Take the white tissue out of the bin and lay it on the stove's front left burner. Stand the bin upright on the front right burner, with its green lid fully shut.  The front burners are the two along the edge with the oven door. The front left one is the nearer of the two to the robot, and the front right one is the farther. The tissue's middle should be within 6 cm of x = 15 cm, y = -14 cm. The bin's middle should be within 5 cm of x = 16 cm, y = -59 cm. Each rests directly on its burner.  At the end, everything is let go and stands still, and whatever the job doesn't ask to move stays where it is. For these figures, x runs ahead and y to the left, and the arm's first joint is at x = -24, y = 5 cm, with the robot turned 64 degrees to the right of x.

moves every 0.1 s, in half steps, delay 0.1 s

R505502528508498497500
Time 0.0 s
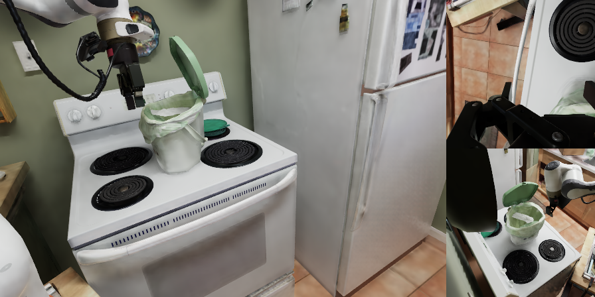C525 R441542410507597475442524578086e403474313

R511506553515494492500
R519510602531488486500
R525514636540484481500
R530518660545482476500
R531522669547482476500
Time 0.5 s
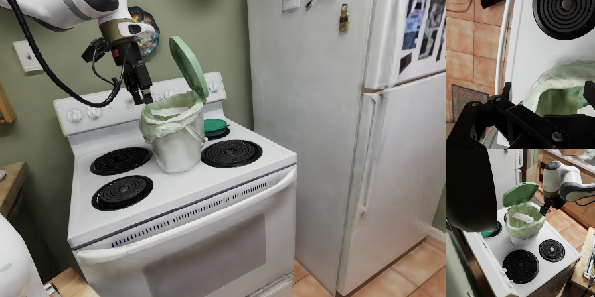C525 R445543429516599495438514577086e405474316

R531524665547484476500
R530524660546484478500
R523520624536488481500
R516516595529492486500
R509510553517496492500
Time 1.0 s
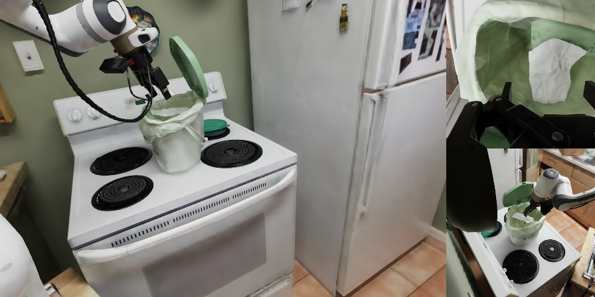C525 R450546458528593525431501572086e409475323

R503504526509498495500
R501500508506500497500
hold
hold
hold
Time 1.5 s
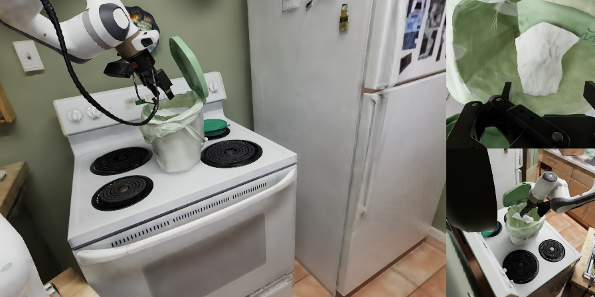C525 R450547460528592528430500572086e410475325

hold
R501502496
R501502496
R501500496
R501498496
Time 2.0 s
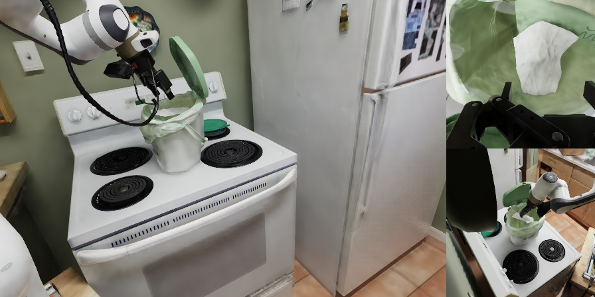C525 R450547461529592528431500572086e410475325

R501498496
R501498496
hold
hold
hold
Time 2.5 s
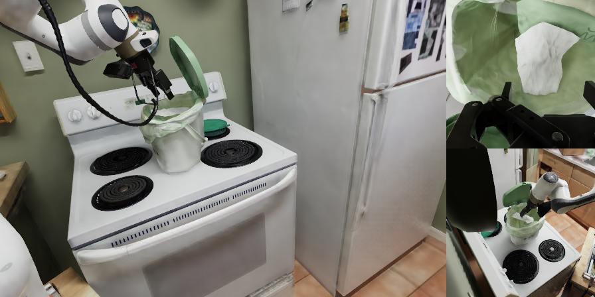C525 R450547460529591528431500572086e410475324

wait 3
R505522507
R514542514
R519558520
R521568524500498500500
R520566528
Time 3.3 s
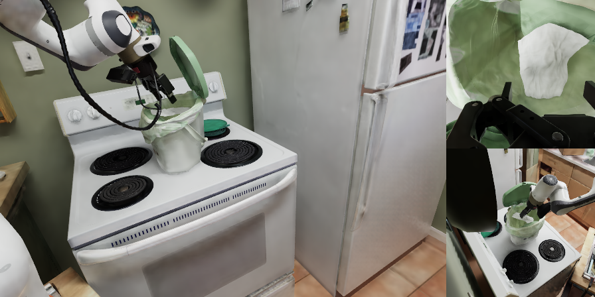C525 R453552461530591529431500572086e411475326

R517562526
R515554526
R513548525
R508532519498500502460
R506520515498500502460
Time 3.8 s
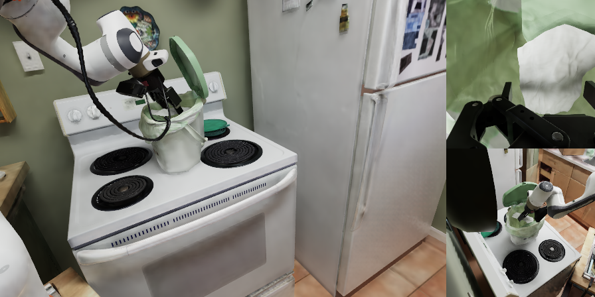C525 R455562463530591529430500571083e415477330

R503508512500500502460
R503502512500500500460
R503502512500500500460
R503502512500500500460
R501502510500500502460
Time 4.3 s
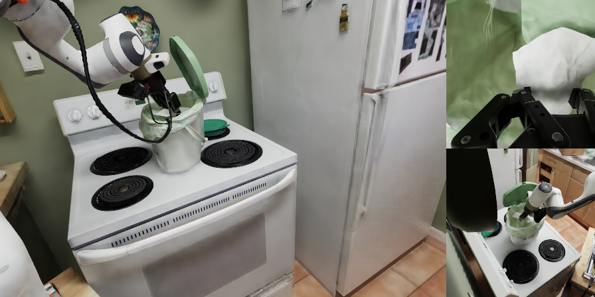C525 R456563464530591529430500571044e416477331

R501502510500500502460
R501502510500500502460
R501502508
R500502504
hold
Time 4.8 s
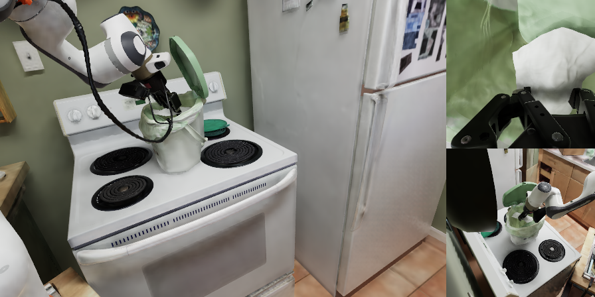C525 R456563465529591529430500571044e416477332

hold
R491476489
R482450482
R468408468
R458374451
R457374445
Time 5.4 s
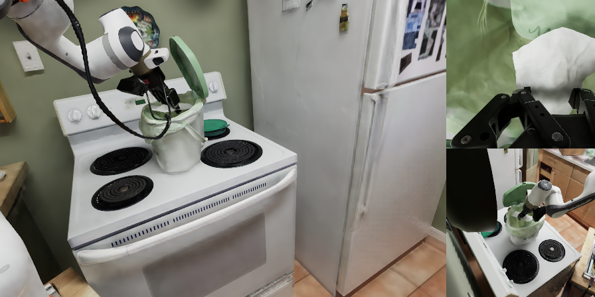C525 R454555465529591530431498572044e414477330

R461390444
R472434455494498499490
R484470466494498501490
R491492475494498501490
R494500481494496503490
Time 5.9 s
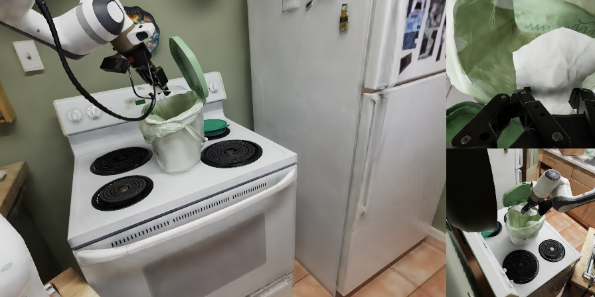C525 R450541461530590530431499572044e409475323

R494500481494496503490
R494500481494496503490
R496498482
R498494486
R499494490
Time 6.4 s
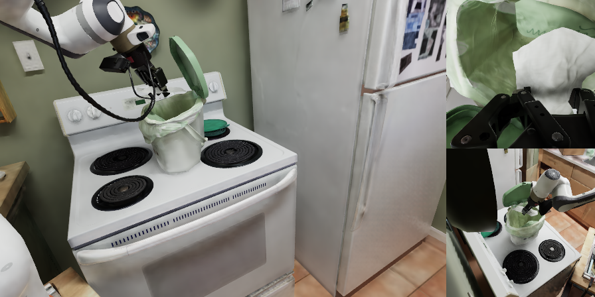C525 R449542459528592529430499571044e409475323

R499496492
R500500496
R501502496
R502504498
R502504498
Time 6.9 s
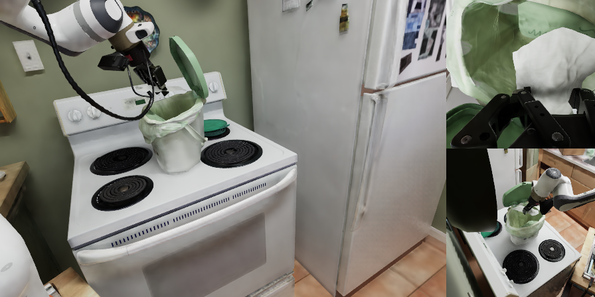C525 R449541458528592528430500571044e408475322

hold
hold
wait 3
R482500482
R463500462
R432498426
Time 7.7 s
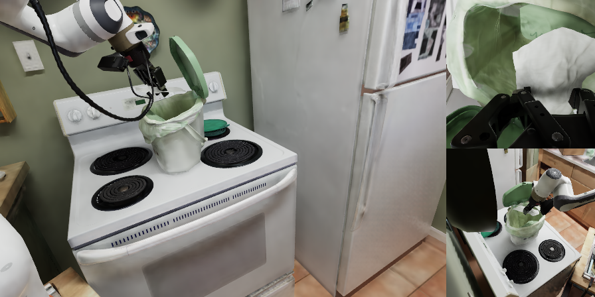C525 R448542456528592528430500572044e406475318

R405496397
R385496371
R379496356
R382506347
R384518345501504494490
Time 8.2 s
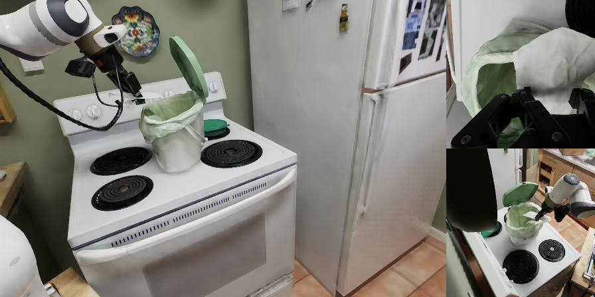C525 R428542437527592529429499570044e395476301

R398556359501504496490
R412592376501506496490
R443632412501506496490
R465654448504504498490
R483670480506504497490
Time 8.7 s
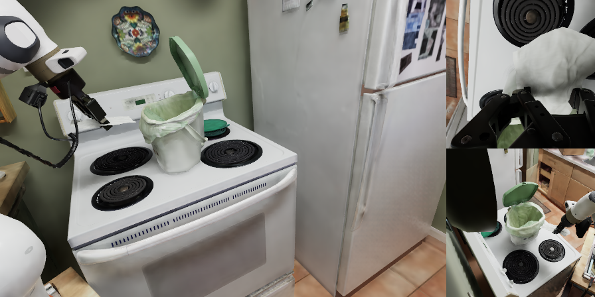C525 R413562415529592527429502571044e386481283

R490676497
R491666507
R490654513
R488620520
R485592522
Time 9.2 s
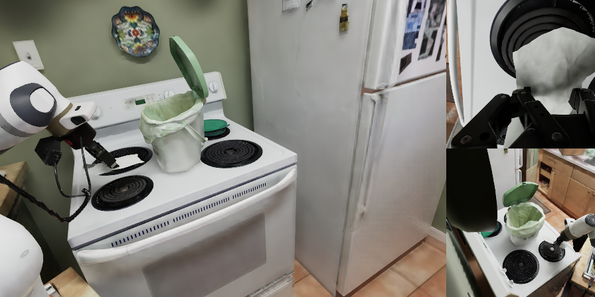C525 R414592412531591527431502572044e384480290

R479564525
R477550525
R477530523
R477516523
R477506523504496501531
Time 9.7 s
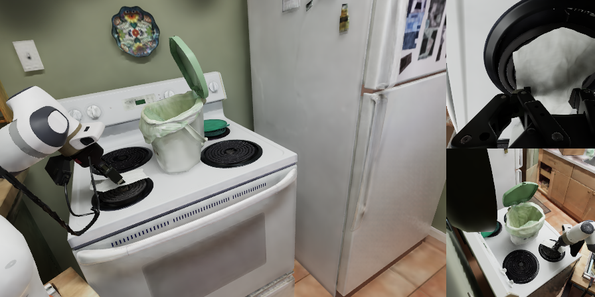C525 R414599413530592527431502572044e385478298

R476502521504496501531
R476502519504498501531
R476500519504498501523
R480500517502498502514
R486498516
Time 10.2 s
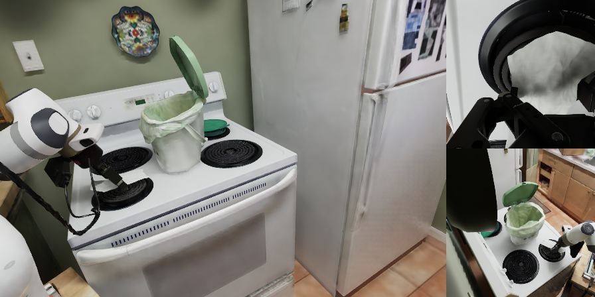C525 R412600414530591528430501572075e385478299

R492496513
R495496509
R499498504
hold
hold
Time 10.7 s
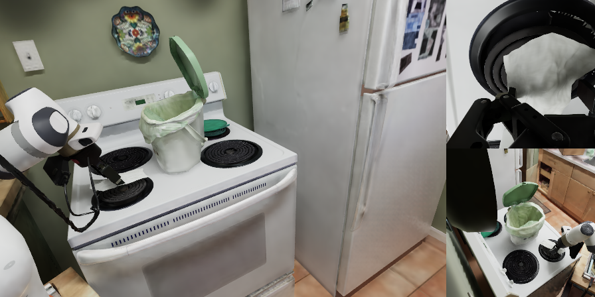C525 R411600416529591529430500571075e386478300

R504498498
hold
hold
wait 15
R491478493
R484456486
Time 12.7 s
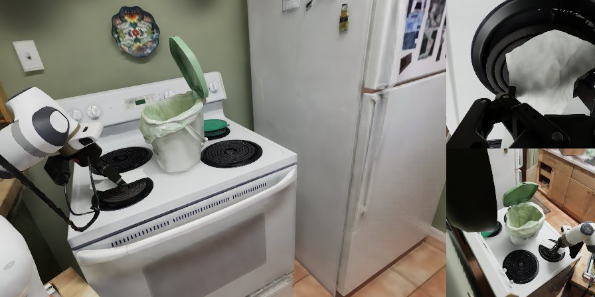C525 R412599415530591528430500572075e386478298

R484410484502502504500
R486374482505504505500
R503346490505506509500
R518334496507508511500
R531334502508510513500
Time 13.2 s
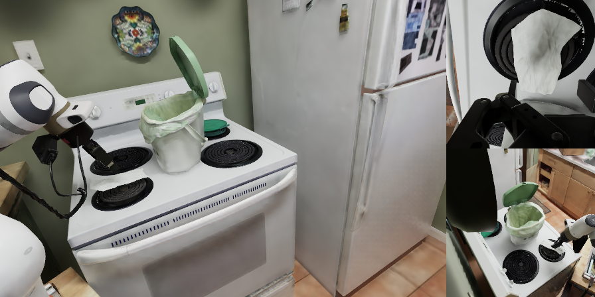C525 R412577414528592528433498574075e387481285

R539340505506512515500
R558358515506512517500
R578374525504512520500
R607408535504512520500
R632436544502512518500
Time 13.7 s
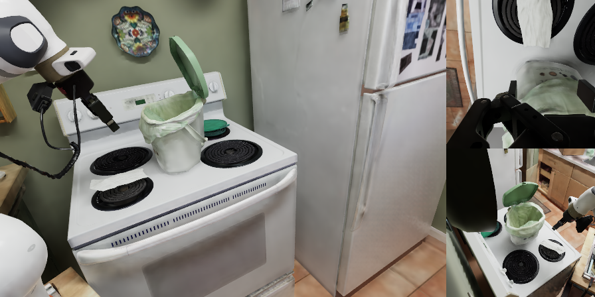C525 R424548415524592532440488579075e388483278

R648474552502510518500
R654500559500510516500
R651518564500508516500
R648524570502508514500
R619524566503504512500
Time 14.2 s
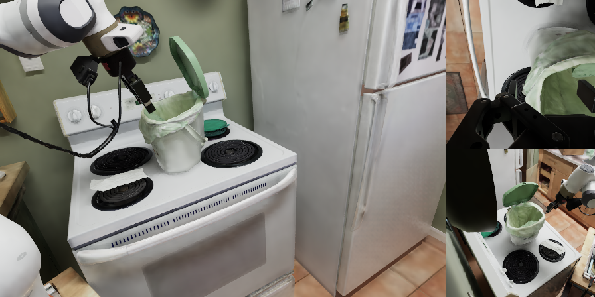C525 R455543421518593531447482583075e394478289

R592522559505504509500
R554518546505502505500
R527514535
R512510529
R507510523
